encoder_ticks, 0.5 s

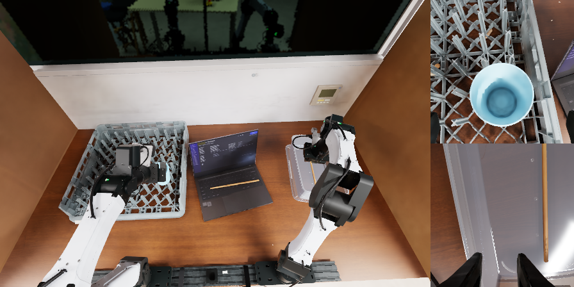R joints -26 113 101 -66 -4 -11, 387 -429 151, 21 -3 -98, -25 -97 -2, 27. L joints -4 66 59 -40 1 -2, 329 214 230, 67 -8 -74, -10 -100 2, 92. Camera -62 -15 852, 63 -1 -78, -4 -100 -2
1750,3332,3192,1301,2006,1928,27,2000,2800,2718,1593,2057,2030,92

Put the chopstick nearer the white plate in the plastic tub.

2059,3205,3049,1297,2158,2630,34,2000,2800,2718,1593,2057,2030,93
